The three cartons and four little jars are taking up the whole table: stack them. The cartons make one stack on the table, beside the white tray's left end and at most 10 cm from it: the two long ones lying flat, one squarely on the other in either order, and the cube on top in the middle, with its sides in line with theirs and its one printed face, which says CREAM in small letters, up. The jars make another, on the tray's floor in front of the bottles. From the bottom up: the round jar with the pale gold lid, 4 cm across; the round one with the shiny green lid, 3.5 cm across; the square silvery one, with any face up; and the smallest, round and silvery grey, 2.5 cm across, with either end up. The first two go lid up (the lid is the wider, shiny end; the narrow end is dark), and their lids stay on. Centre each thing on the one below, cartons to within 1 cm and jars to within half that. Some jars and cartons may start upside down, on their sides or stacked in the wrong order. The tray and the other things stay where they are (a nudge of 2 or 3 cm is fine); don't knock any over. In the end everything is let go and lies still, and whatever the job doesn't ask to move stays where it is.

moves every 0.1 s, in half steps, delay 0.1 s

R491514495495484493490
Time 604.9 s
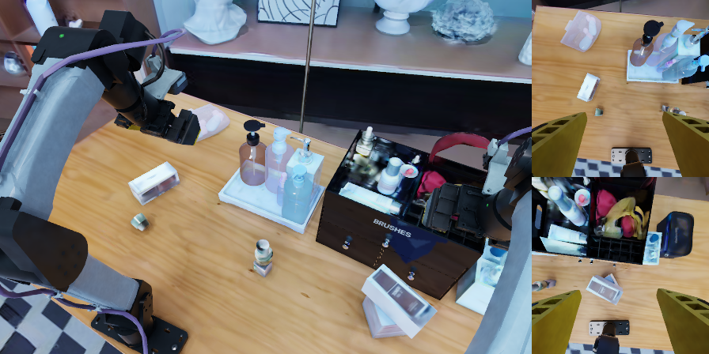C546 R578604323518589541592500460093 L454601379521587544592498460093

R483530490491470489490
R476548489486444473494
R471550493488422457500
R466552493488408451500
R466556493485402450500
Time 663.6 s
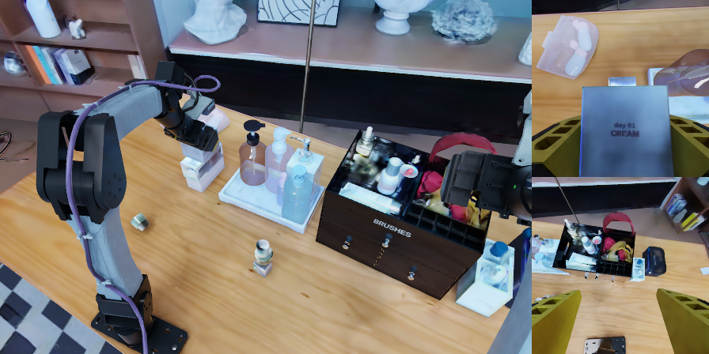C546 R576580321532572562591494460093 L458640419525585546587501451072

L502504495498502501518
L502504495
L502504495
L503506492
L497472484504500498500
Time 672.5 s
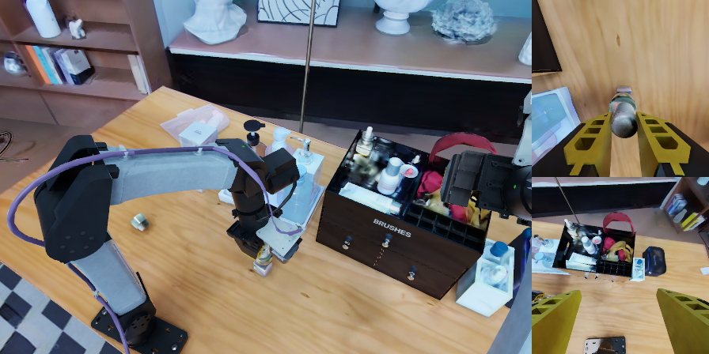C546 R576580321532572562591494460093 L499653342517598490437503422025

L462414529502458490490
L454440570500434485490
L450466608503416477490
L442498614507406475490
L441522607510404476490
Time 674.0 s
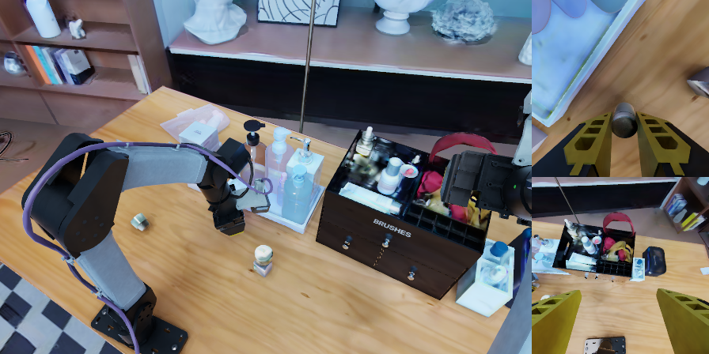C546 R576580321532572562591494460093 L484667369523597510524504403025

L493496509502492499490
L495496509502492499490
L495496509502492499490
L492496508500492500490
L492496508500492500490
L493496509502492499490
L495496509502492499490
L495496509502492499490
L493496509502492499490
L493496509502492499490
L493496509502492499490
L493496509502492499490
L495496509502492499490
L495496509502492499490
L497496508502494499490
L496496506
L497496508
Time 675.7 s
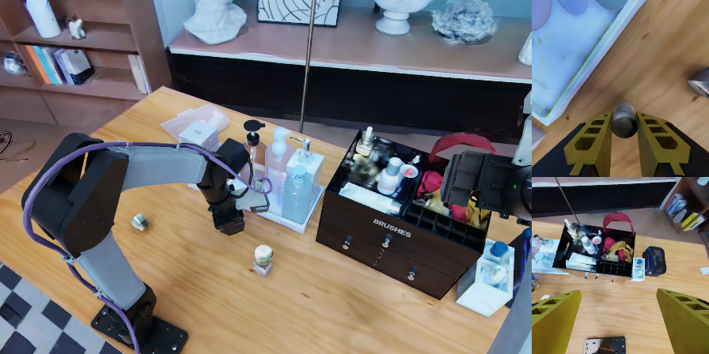C546 R576580321532572562591494460093 L483667369522597510526504403025

L497496508
L497496508
L497496508
L497496508
L497496508
L497496508
L498496505
L500496504
L500496504
L500496504
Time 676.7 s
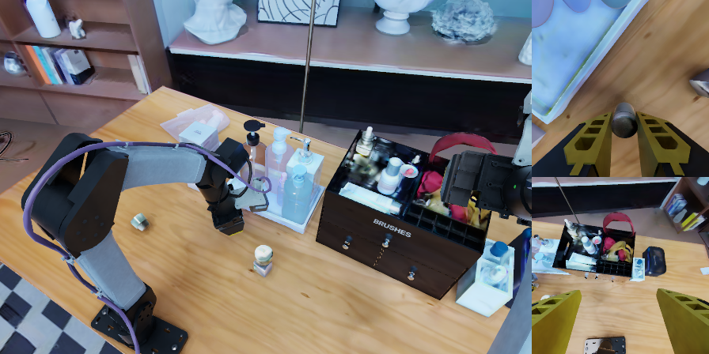C546 R576580321532572562591494460093 L483667369522597510527504404025

L500506500498500501490
L499516494495502504490
L499522492492502506490
L496528491490502507490
L497524493492502506490
L499518494493502505490
L500512496
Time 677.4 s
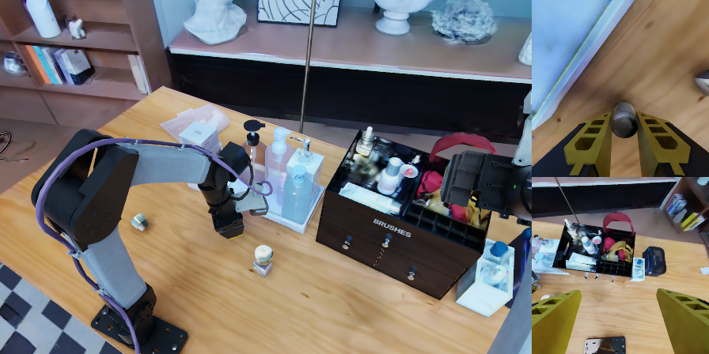C546 R576580321532572562591494460093 L482671368519598505527500404025

L500508496
L501506497498502501523
L501504497498502501523
L501504497498502501520
L501504497
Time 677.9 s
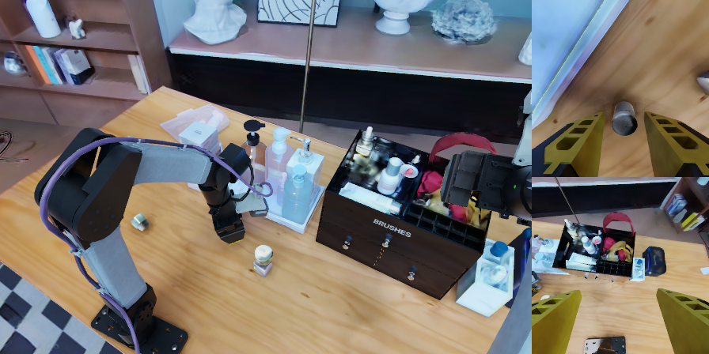C546 R576580321532572562591494460093 L482672368519598505527499404046

L501504497
L501504497
L501470497510502493500
L500434500522502486500
L521400487530510463500
L543376479536516441500
L559386449535522424525
L568400425533524414525
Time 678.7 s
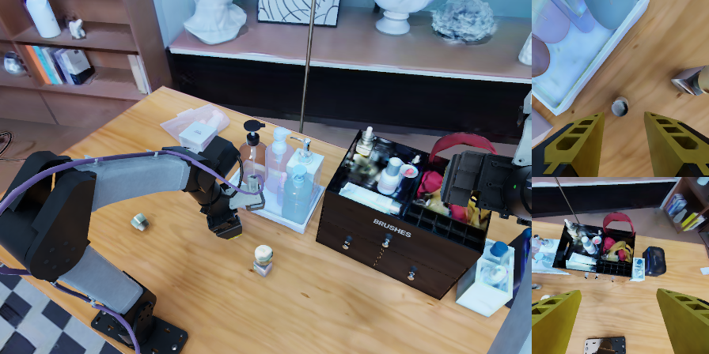C546 R576580321532572562591494460093 L484659365535592517526508404053

L569404412533526410512
L573392410536526406500
L571394422533524414500
L565404433530522422500
L555448466516514450500
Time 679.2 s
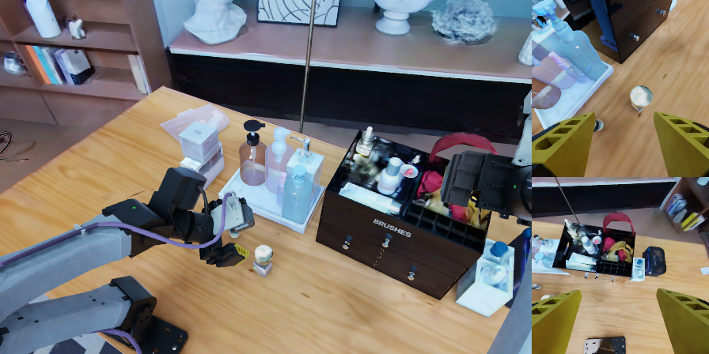C546 R576580321532572562591494460093 L491647347576561524519515403071

L547488489504506474500
L541504504496504491500
L536516509492502501500
L521510508496500502500
L510496504503500501500
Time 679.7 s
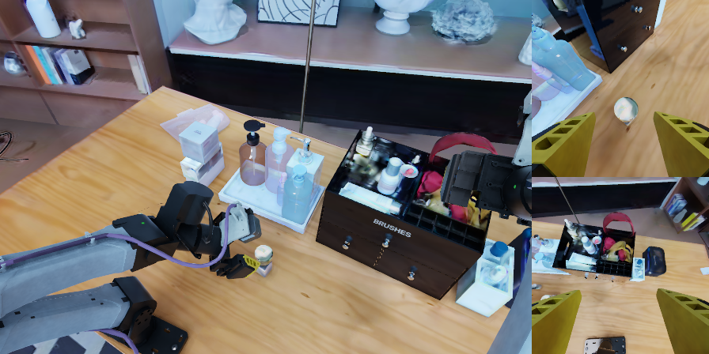C546 R576580321532572562591494460093 L497652343580558517515508401071

L510476509510500493500
L510474509510500493500
L509474507510500493500
L510474509510500493500
L510474509510500493500
L510474509510500493500
L510474509510500493500
L510474509510500493500
L511474506510500493500
L509474507510500493500
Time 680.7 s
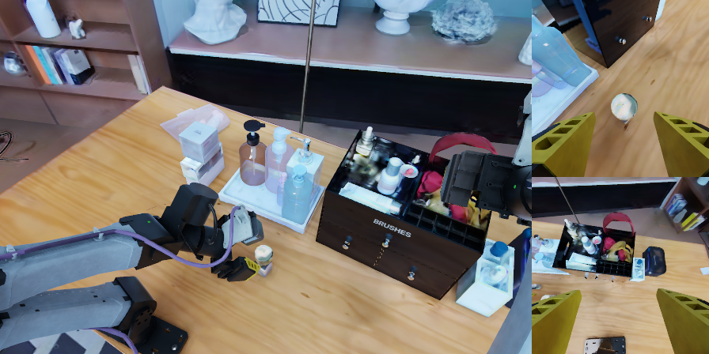C546 R576580321532572562591494460093 L497654342578560516515507401071

L509474507508500492500
L508478509508500492500
L508478508506500493500
L508478508506500493500
L508478508506500493500
L508478508506500493500
L508478508506500493500
L508480508506500493500
L508484508505500496500
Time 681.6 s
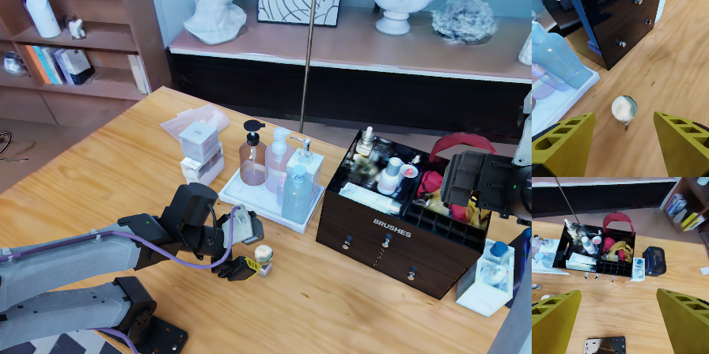C546 R576580321532572562591494460093 L497652343579559517515509401071

L504490505
L503494503
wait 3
L503506501499500503500
L506512499494502507500
L513526501488504512500
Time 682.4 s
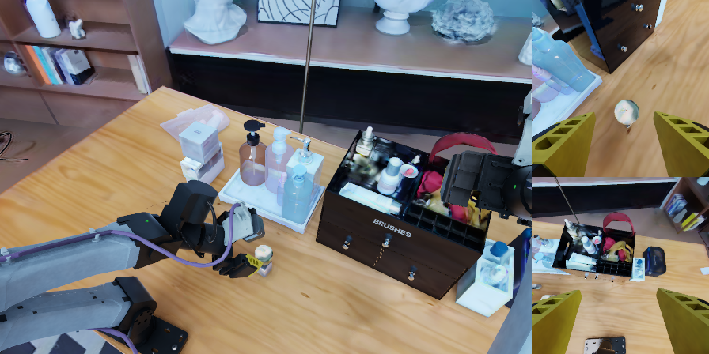C546 R576580321532572562591494460093 L498651343580557518515510402071

L518540501482506519500
L519550498481506521500
L517552495481506521500
L510538493487506514500
L505526496491502510500
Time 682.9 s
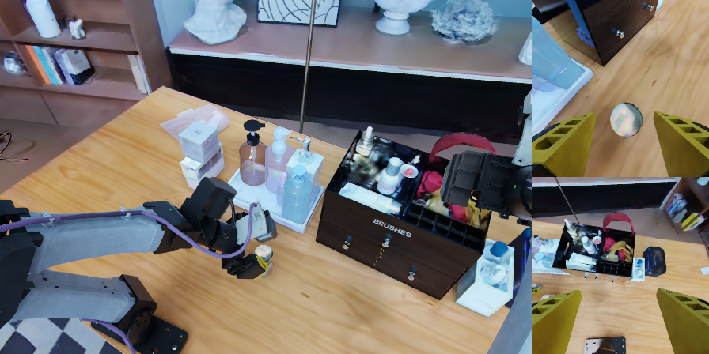C546 R576580321532572562591494460093 L501658344573567509511501401071

L500516496496502506500
L500512496
L498512494
L498512494
L498512494
L498512494
L498512496
L498512496
L498508496496500502494
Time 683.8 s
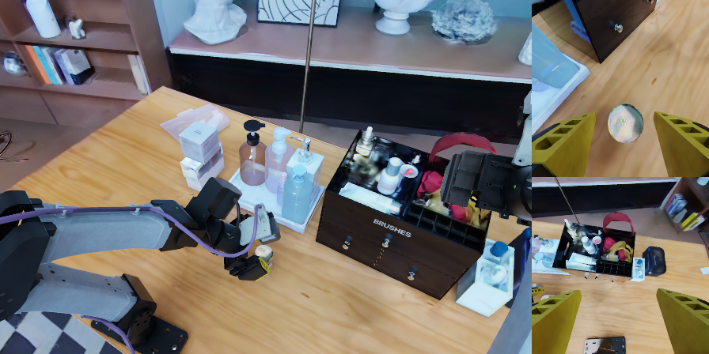C546 R576580321532572562591494460093 L502659344572569507510499401071

L498506496498500501494
L499504498
L499506498
L497506497
L498506496
L497506497496500502490
L497506497496500502490
